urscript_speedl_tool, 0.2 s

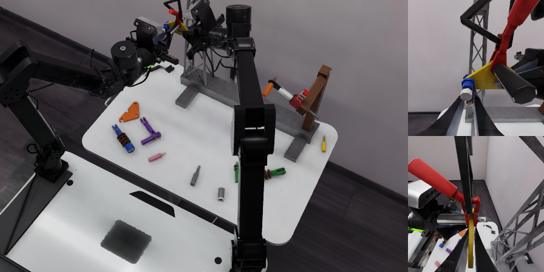R -51 879 958, -81 28 51, 53 0 85, 6. L -97 908 981, 55 -2 84, 84 -3 -55, 15. Camera 1233, 0 82 57, 100 0 0

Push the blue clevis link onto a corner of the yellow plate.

speedl(in_tool([0.000, 0.000, 0.000, 0.00, 0.00, 0.00]), a=5) # right
rq_move(255) # right
speedl(in_tool([-0.001, -0.001, 0.001, 0.00, 0.00, 0.00]), a=5) # left
rq_move(255) # left
